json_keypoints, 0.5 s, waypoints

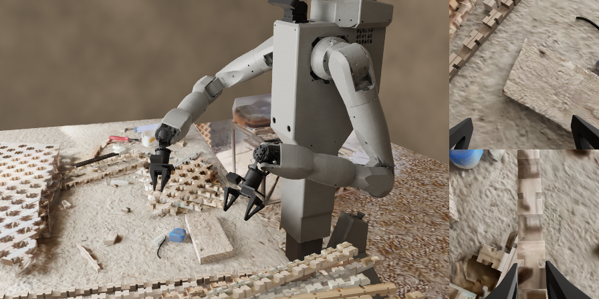R 622 -62 92, 32 57 -76, 88 -48 1, 24. L 458 303 132, 60 24 -76, 37 -93 -1, 89. Base. Head 0 58. Camera 1051 1643 885, -36 -87 -34, -92 38 0
{"right": {"points": [583.5, -130.6, 183.1, 602.4, -51.9, 91.8, 640.9, -72.9, 92.2]}, "left": {"points": [386.7, 274.3, 223.7, 478.6, 252.3, 131.8, 438.3, 354.1, 132.3]}, "base": [0.0, 0.0, 0.000], "head": [0.000, 1.018]}

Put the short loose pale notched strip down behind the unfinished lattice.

{"right": {"points": [701.5, -212.0, 163.5, 750.8, -153.9, 70.2, 764.1, -168.8, 70.1]}, "left": {"points": [368.0, 271.4, 211.1, 449.7, 223.1, 119.6, 440.3, 332.1, 119.1]}, "base": [-0.2, 0.0, 0.000], "head": [0.000, 1.019]}
